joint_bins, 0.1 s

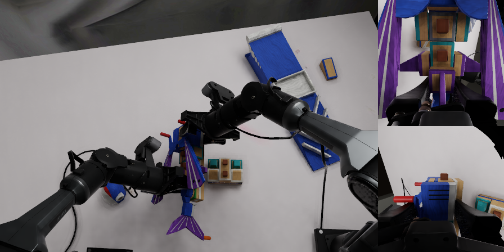R joints 32 102 -70 46 45 12, 291 34 148, 5 66 -75, -13 -74 -66, 59. L joints -14 85 -35 -66 55 27, 170 65 133, -9 -76 -64, -1 -65 76, 31. Camera -4 -1 843, 42 6 -91, -8 -99 -10

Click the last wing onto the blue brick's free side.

127 126 130 128 126 128 45 130 129 130 128 127 129 0
